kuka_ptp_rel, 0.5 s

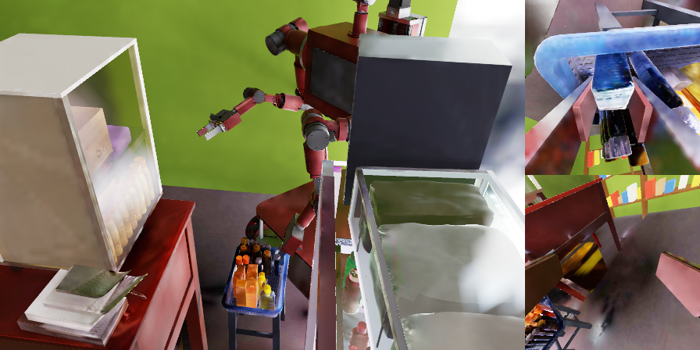R joints 71 -79 -71 -126 30 42 6, 386 -417 664, 94 0 -35, -11 -94 -31, 92. L joints 0 123 92 -99 -2 37 15, 353 79 371, 41 -21 -89, 68 71 15, 27. Camera 1019 955 1481, -46 -69 -56, -83 56 0

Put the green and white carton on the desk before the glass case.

R: GRIP(90.8)
L: PTP_REL {A1 -15.31, A2 -0.96, A3 -7.29, A4 -17.97, A5 1.11, A6 4.91, A7 -1.19}
L: GRIP(0.0)
